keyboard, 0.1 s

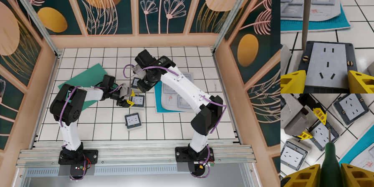R 18 722 445, -24 95 22, 70 1 71, 24. L -49 885 453, 90 44 -4, -4 -1 -100, 51. Camera 933, 0 87 49, 100 0 0

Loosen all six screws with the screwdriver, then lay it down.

R> a1 k3 e10 j2 x24 L> x6
